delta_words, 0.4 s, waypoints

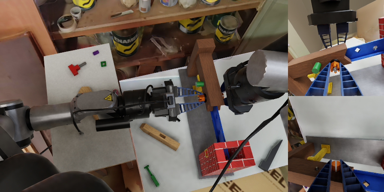R 234 645 286, -6 96 26, 10 26 -96, 19. L 164 649 279, 99 1 11, 10 31 -95, 21. Camera 775, 0 91 41, 100 0 0

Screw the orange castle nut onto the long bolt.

R tipaway 0 close 19 L left 1 tipaway 1 close 21
